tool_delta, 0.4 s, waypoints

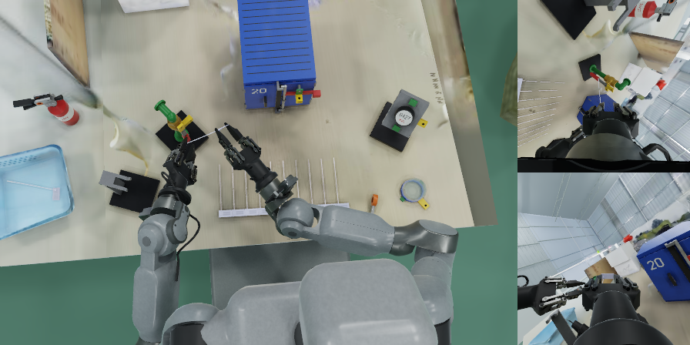R -100 1272 380, -64 -7 77, 63 53 57, 37. L -187 1265 337, 12 49 86, -51 -71 48, 30. Camera 1492, 0 98 20, 100 0 0

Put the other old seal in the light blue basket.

R500500500500500500496 L461474503496491490499
